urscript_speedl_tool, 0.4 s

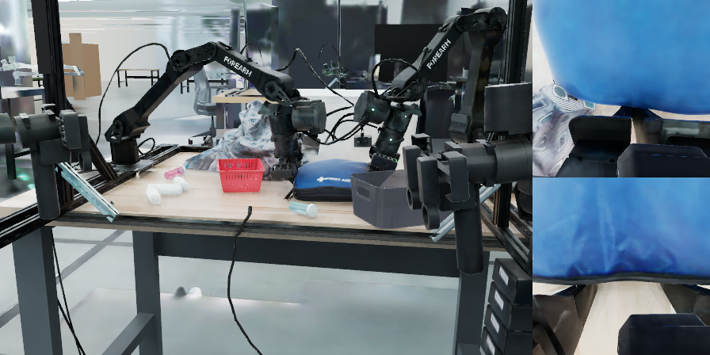R 258 297 1220, -29 95 6, 20 -1 98, 80. L 69 294 1249, 22 92 32, -21 36 -91, 0. Camera 316, 0 22 97, 100 0 0

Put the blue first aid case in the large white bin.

speedl(in_tool([-0.009, -0.021, -0.022, 0.00, -0.02, -0.01]), a=5) # right
rq_move(0) # right
speedl(in_tool([0.009, 0.013, -0.026, -0.02, -0.01, 0.04]), a=5) # left
rq_move(255) # left
